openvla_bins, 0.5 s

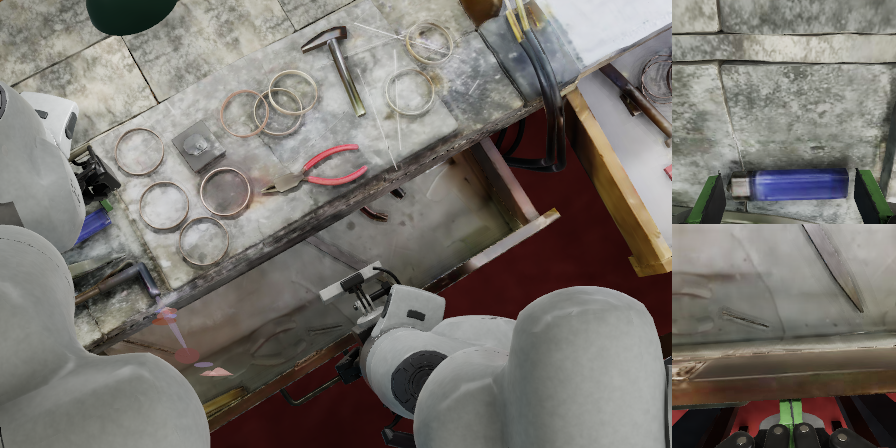R 50 157 1402, -13 -1 99, 86 -49 10, 0. L -324 -1 1308, 4 31 95, 85 -52 13, 87. Camera 1275, 0 -23 -97

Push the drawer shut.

109 99 132 140 121 130 0 134 132 99 128 128 128 255
